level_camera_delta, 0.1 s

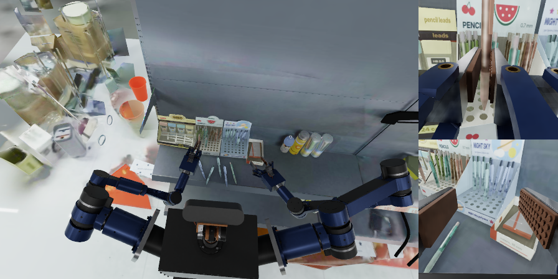R 271 1124 584, -42 26 87, 90 1 43, 59. L -37 1157 706, 32 -1 95, 95 0 -32, 9. Camera 1272, 2 84 54, 100 -2 0

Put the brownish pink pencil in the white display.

R500500500500500500501 L500502502500500500495
